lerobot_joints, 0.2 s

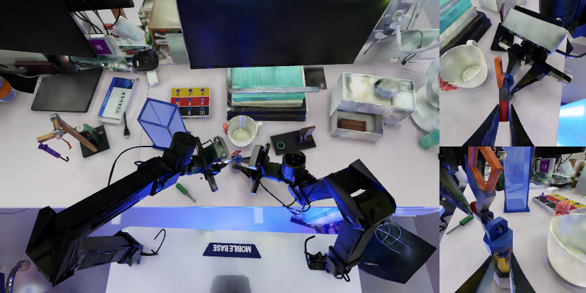R joints 29 110 29 65 -43 -11, 285 -13 58, 28 94 -21, 96 -29 -1, 17. L joints -32 82 45 -6 23 23, 268 34 113, 31 -72 -63, -92 -39 -1, 13. Camera 7 5 866, 38 5 -92, 5 -100 -4
{"right_j1.pos": 28.6, "right_j2.pos": 109.8, "right_j3.pos": 29.3, "right_j4.pos": 65.3, "right_j5.pos": -43.1, "right_j6.pos": -10.8, "right_grip.pos": 20, "left_j1.pos": -32.2, "left_j2.pos": 81.9, "left_j3.pos": 45.0, "left_j4.pos": -5.6, "left_j5.pos": 22.6, "left_j6.pos": 23.3, "left_grip.pos": 15}

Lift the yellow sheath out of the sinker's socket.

{"right_j1.pos": 28.4, "right_j2.pos": 110.8, "right_j3.pos": 28.9, "right_j4.pos": 64.2, "right_j5.pos": -41.7, "right_j6.pos": -10.8, "right_grip.pos": 0, "left_j1.pos": -31.5, "left_j2.pos": 80.6, "left_j3.pos": 44.1, "left_j4.pos": -6.0, "left_j5.pos": 24.0, "left_j6.pos": 23.9, "left_grip.pos": 0}
